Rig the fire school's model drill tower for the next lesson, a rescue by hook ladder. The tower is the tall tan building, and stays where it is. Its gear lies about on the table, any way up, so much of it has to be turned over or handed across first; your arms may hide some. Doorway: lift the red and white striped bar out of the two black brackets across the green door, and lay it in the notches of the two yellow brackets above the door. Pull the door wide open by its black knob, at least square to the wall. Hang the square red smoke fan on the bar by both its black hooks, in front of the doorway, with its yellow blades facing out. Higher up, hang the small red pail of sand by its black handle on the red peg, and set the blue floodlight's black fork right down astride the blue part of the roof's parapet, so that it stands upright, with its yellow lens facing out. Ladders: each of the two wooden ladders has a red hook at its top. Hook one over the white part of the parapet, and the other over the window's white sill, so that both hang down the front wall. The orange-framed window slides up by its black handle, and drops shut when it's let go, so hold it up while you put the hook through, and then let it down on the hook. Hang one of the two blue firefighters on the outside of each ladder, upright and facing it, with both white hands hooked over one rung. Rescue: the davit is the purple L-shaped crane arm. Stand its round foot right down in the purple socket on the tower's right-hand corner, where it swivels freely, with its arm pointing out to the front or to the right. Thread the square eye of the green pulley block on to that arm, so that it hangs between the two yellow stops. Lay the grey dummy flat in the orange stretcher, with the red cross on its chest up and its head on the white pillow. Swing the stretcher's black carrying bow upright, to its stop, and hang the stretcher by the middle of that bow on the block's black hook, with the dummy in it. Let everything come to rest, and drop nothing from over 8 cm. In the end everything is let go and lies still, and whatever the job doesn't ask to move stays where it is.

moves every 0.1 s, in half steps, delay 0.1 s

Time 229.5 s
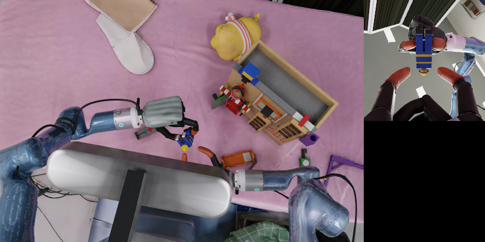C579 R506731270442453567421552468043e569676234 L503734282561563452579447531025e417683263

R493496507
R495496505
R495496505
R495496507
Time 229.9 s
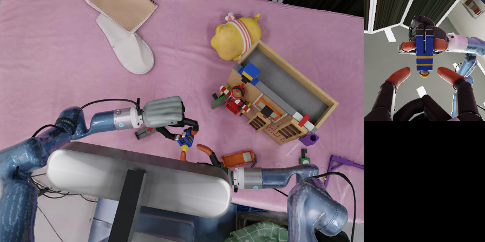C579 R505730271443452567420552468043e568676235 L503734282561563452579447531025e417683263

R495496507500500502500
R495496505
R495496505
R493496507
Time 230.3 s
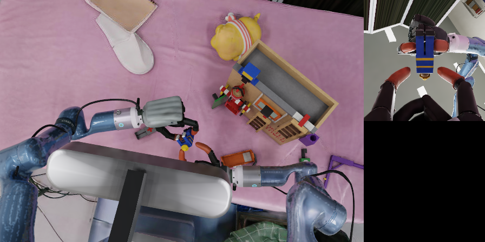C579 R504730272443452567420551468043e568675235 L503734282561563452579447531025e417683263

R493496507
R495496505
R495496505
R495496507
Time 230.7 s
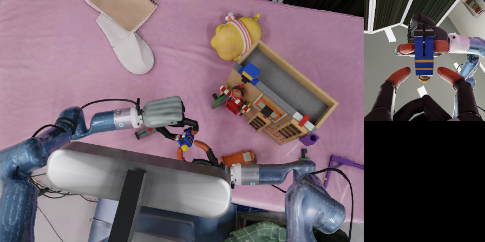C579 R503729274443452566420551468043e567675236 L503734282561563452579447531025e417683263

R496496509
R497498505500500500460
R498498502500500500460
R500500500500500500477
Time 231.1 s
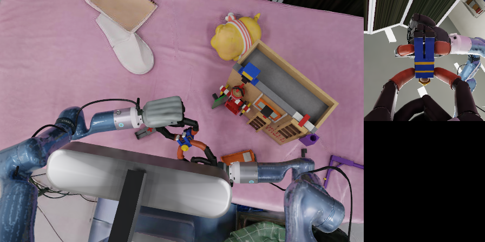C579 R502728275443452567420551468028e566674236 L503734282561563452579447531025e417683263

R500500500500500500477
R500500500500500500477
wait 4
L502500500500500500522
L502500500500500500522
L502500500500500500514
L500500502500500500505
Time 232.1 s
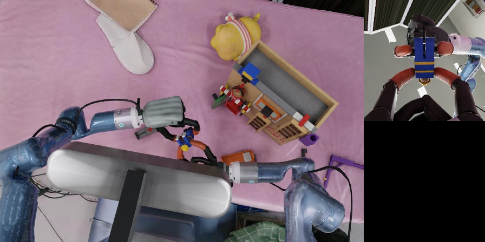C579 R502728275443452567420551468028e566674236 L503734281561563452579447531036e417683263

hold
hold
hold
L488488510
L475476519
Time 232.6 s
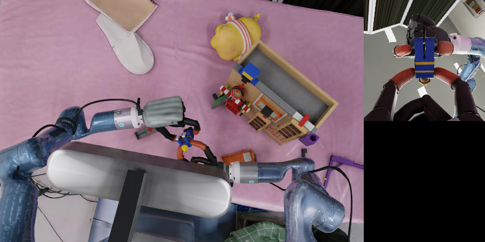C579 R502728275443452567420551468028e566674236 L503733282561563451579447531037e416682263

L467470529500496502500
L463472531498494502500
L450488536496486503500
L439504534497478505500
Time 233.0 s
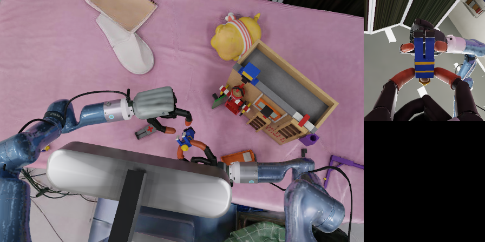C579 R502728275443452567420551468028e566674236 L496727288562563453578447534037e412677265

L457510520497484505500
R502500500498504502490 L456514514494486503500
R504502499496506503490 L441522513494482503500
R506504499495508505490 L428526515495480505500
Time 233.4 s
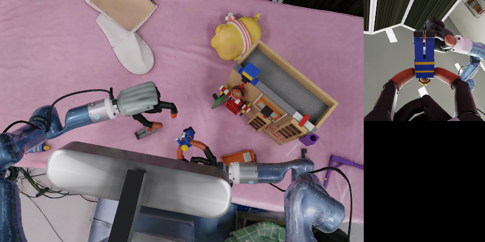C579 R502728275444452568419550469028e567675236 L487730292566563460574450545037e405675264

R504502501496506503490 L457514508496488503500
R506504499495508505490 L458516506496488503500
R510506500493514507490 L442522507495484505500
R512508498493516507490 L428528509495480507500
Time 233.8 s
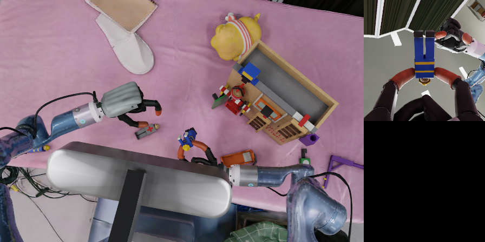C579 R504729275450452572416546472028e568675235 L476733294569564465570453554037e398675261

R506506497495510505490 L454518504496488503500
R510508498493512507490 L454518502494488503500
R516510499492518510490 L440522503495484505500
R517514495490520512490 L427528503495482505500
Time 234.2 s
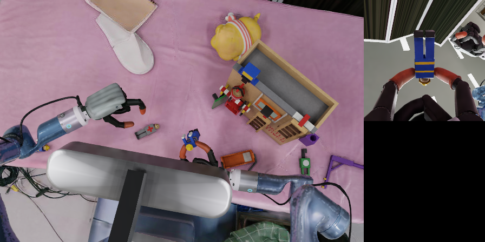C579 R506730275459453578412541478028e570677233 L465738295570565471565457562037e392676258

R511508496491512508490 L453518501496488503500
R511510496491512508490 L453518501496488503500
R520512498492518510490 L441522501495486505500
R522516496490520512490 L427526501495482507500
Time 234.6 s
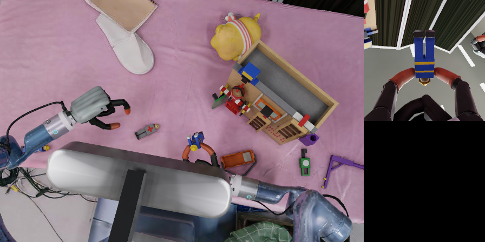C579 R509732274471456585407535486028e573681230 L454742295571566476560460570037e387677254

R512510498493514507490 L451516501497488505500e475504476
R512508498493514507490 L453516497496488503500
R520512498490518510490 L440520497494486503500
R522516498488520512490 L426526497495484505500
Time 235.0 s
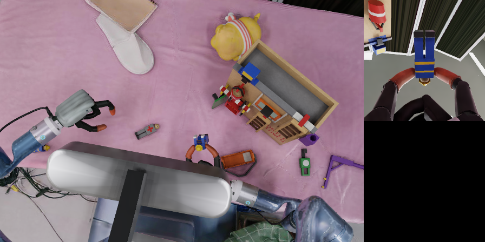C579 R513734274483459590404529495028e574684226 L443746295572567481554464576037e382677249

R514510497493512507490 L453516499497490505500
R514508497493512507490 L454516494497488505500
R520510498492518510490 L440520495495486505500
R522514498490520512490 L426524493493482505500
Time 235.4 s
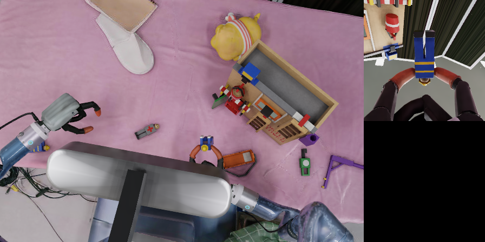C579 R516736274495464593403523504028e576687222 L432749295571569485548468582037e378678245

R514512497494514509490 L453514497497488505500
R514510499494514509490 L452514493497490505500
R520512500490518510490 L439518491495486505500
R524514500488520512490 L427522489493482507500
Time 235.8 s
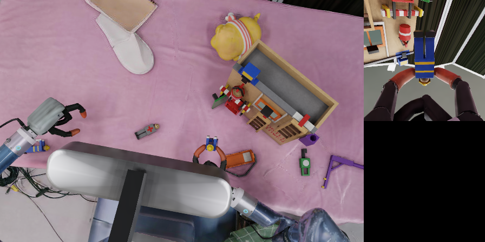C579 R520739274508469595402517514028e577690219 L421753294570571490541472587037e375679241

R516510497493512507490 L452514493495490505500
R516510499493514507490 L450514493495490505500
R523512502492518510490 L439518489493486505500
R524514500490520512490 L426522485493482505500
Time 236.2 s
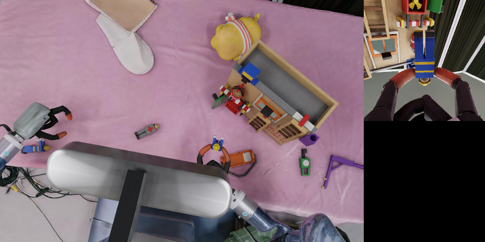C579 R524741274520475595404512524028e578692215 L410756292568573494533477591037e373679237

R514510499493512507490 L450514491495488505500
R514510499493512507490 L453514488495488505500
R523512502490518510490 L440514485493486505500
R527514503488520512490 L425518481491482508500
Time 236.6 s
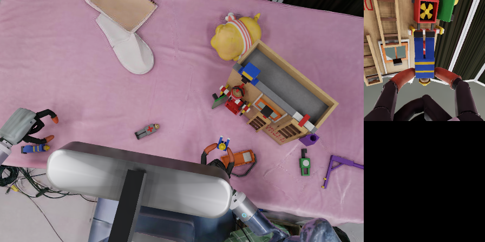C579 R529743275532481593406508534028e578694213 L398759290567574497525481595037e371679233

R516510501494514509490 L451512489495488507500
R517510503493514507490 L453512486493488505500
R523512506492518510490 L439512481491484506500
R530514507490520512490 L426516475492480510500
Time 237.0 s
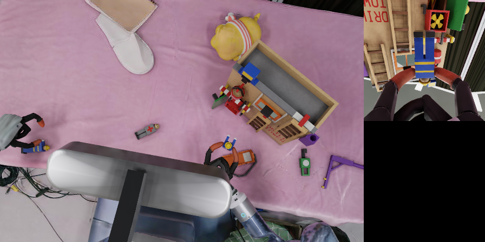C579 R533745276543489589410504544028e578696210 L387761287564577500516487598037e369679229

R516510501491512508490 L452510484495488505500
R519510505491514508490 L456510480493486505500
R531512513492518510490 L444514474489482508500
R533512514490520512490 L438514471487478508500
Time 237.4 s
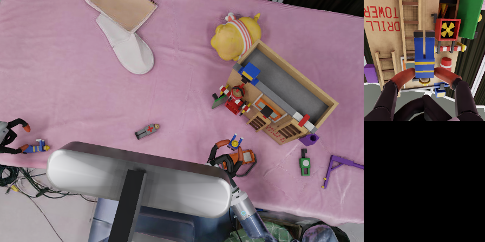C579 R538747277554497584416502554028e579697209 L376764284560580503505492600037e367677226

R515508505493512507490 L462508483493488505500
R518506511495510507490 L482512481492488503500
R526506518493512507490 L488516478493486505500
R528504519493512505490 L489516476492486503500
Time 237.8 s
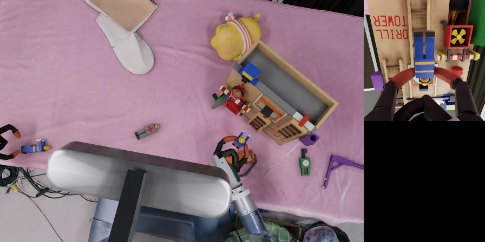C579 R543749280562505579421500562028e579697208 L370766279555583504495498600037e365674224

R519502515495508505490 L491510483494490503500
R515500514 L499512492496494503500
R510500512 L504512499
R510500512 L508512501
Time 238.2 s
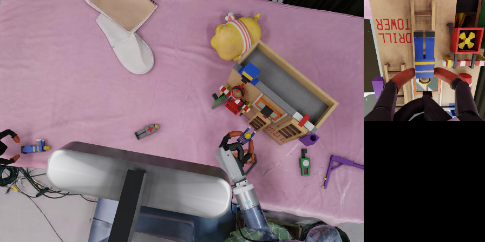C579 R547750283565509575424499565028e580695209 L369769277553585505489501599037e364672224

R510500508 L508512501
R510500508 L506510501
R510500508 L504510499
R510498508 L504510501
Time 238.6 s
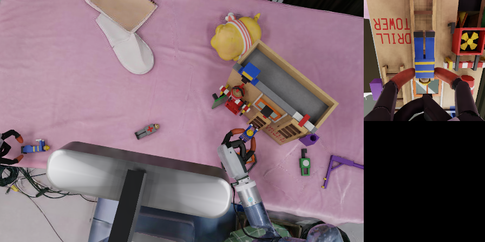C579 R548750285565509575424499565028e580695210 L370771277553584505489501599037e365674223

R507498507 L502508500
R505500503
hold
hold
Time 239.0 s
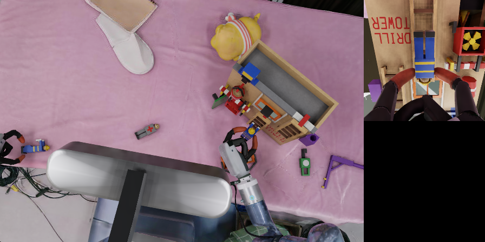C579 R549749286565509575424499565028e580694210 L371772277553584505489501599037e365675223

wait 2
R503500504
R505500507
R508498511
R507500507
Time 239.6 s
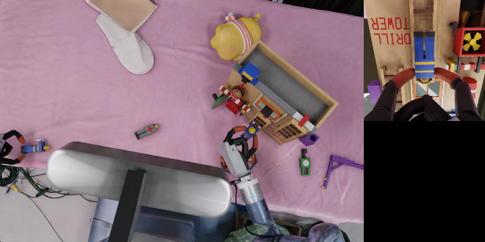C579 R550750286565509575424499565028e580694210 L371772277553585505489501599037e365675223

R507500507
R507500507
R508498509
R510498510
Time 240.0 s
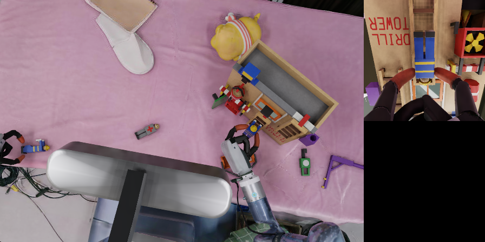C579 R551750288565509575424499565028e580693211 L371772277553585505489501599037e365675223

R508498509
R508498509
R508498509
R510498508502502500490
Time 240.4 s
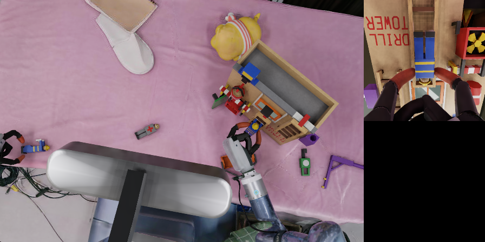C579 R552750289565509575424499565028e580693211 L371772277553585505489501599037e365675223

R510498508
R505500505
R503500508
R506500509
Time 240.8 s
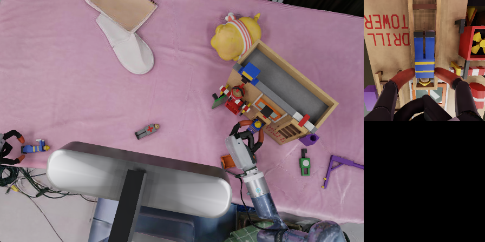C579 R554749291566509575425499566028e580693211 L371772277553585505489501599037e365675223

R505500507
R503500504
hold
R500504500
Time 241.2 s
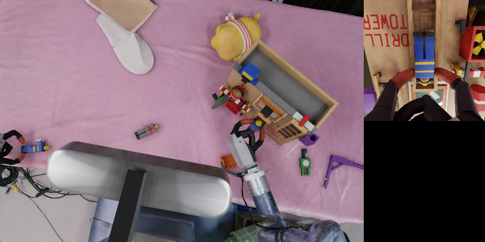C579 R555750292566509575425499566028e580693212 L371772277553585505489501599037e365675223

R500508500
R498508500
R498510498
R497512496
